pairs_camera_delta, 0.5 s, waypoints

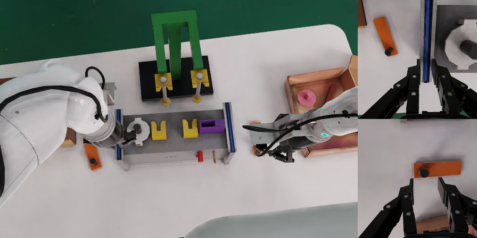R 243 70 932, -17 24 96, -4 -97 23, 37. L -153 64 861, -1 24 97, 100 -7 3, 18. Camera 980, 0 -34 -94

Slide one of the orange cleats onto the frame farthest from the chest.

R: position x=-1 y=+2 z=+4 rotation rx=+0.0 ry=+0.1 rz=+0.1 grip=+1 | L: position x=+2 y=+0 z=+0 rotation rx=+0.1 ry=+0.1 rz=+0.1 grip=+4
